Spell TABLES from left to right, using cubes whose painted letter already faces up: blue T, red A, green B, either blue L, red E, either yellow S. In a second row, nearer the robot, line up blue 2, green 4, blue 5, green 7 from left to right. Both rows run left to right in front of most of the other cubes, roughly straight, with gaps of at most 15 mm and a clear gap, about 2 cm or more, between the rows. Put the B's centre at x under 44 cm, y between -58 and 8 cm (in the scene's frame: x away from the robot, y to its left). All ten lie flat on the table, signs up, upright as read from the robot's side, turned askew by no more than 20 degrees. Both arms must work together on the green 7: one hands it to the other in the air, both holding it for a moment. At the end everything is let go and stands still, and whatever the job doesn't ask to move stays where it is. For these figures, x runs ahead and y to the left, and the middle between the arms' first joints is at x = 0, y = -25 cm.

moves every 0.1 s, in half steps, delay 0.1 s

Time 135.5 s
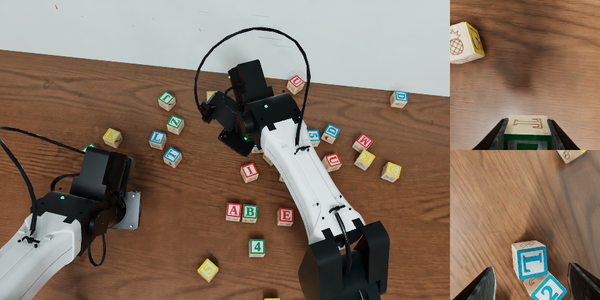C562 R512676353484590540553474581050 L456681310503592539600499495029

R518516514500508502500 L515484505512500497490
R518512516502508502500 L515484507510500497490
R518506518504508504500 L513484507510500497490
R518506516504508504500 L511482511512500497490
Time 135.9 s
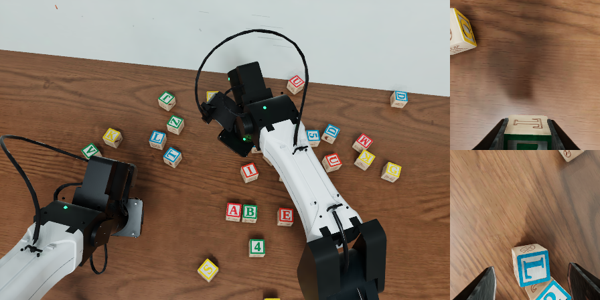C562 R512678353484590540555475580050 L457682308503592539600499494029

R521508510500506502500 L509478513512500497490
R522512504498506500500 L508476517510500497490
R522514502496506498500 L510474519510500497490
R520514502496504498500 L510474519510500497490
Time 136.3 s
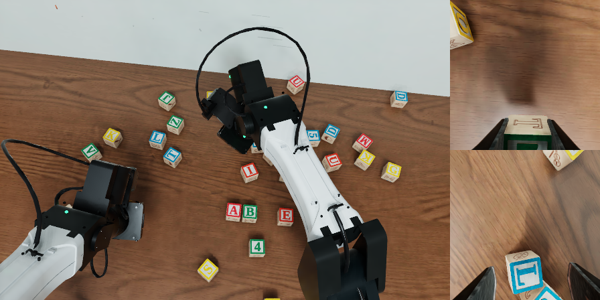C562 R512677355483589542556474578050 L457683307504592540600499493029

R520514502 L508474519510500497490
R517508504 L508474519510498497490
R510502503 L508478519510498497490
L506484516508498497490
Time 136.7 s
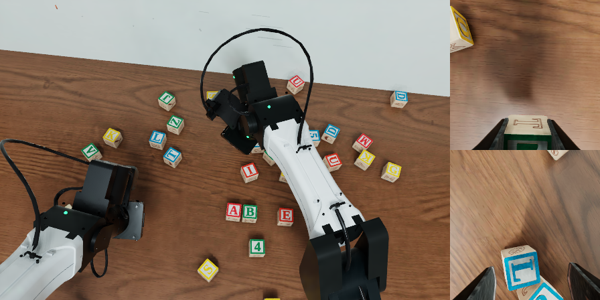C562 R514679355484590541558475578050 L458682307504591541600498493029

L503486514
L501490510
L501492508
L500496504
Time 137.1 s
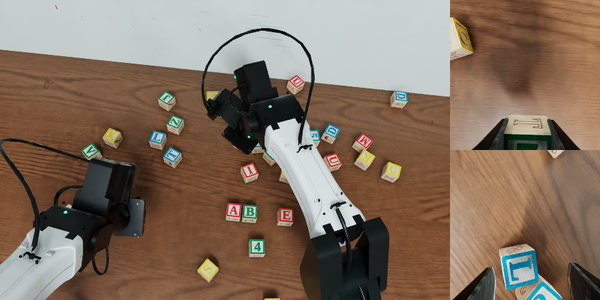C562 R514679355484590541558475578050 L459681309505590543600497494029

L498498502
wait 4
R496516498498500500500 L496520502494500503490
R494532497496500498500 L494534503492500505490
R491536495 L492540503490500505490
R493540495496500498500 L491550495486500505490
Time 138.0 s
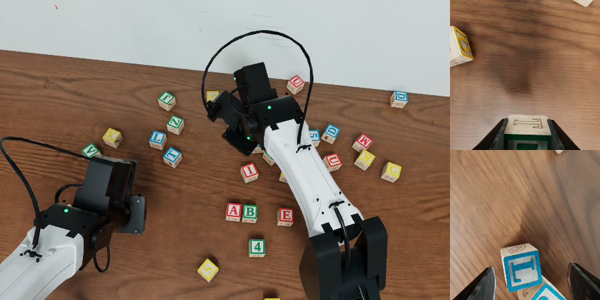C562 R514681355484590540558475578050 L459680310505589545600497494029

R496534496496502498500 L493550495486500505490
R499538492492502499500 L493546495486500505490
R499542490492502499500 L493544493488500505490
R497530492 L493534495490502505490
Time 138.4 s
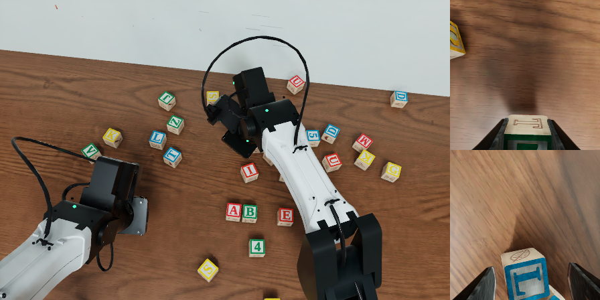C562 R515686355485591538558477578050 L459686310504591541600498494029

R494516499 L493534495490502503490
R494516501 L493536493490500505490
R492522503 L495538492490502503490
R492520505 L493536491490502503490
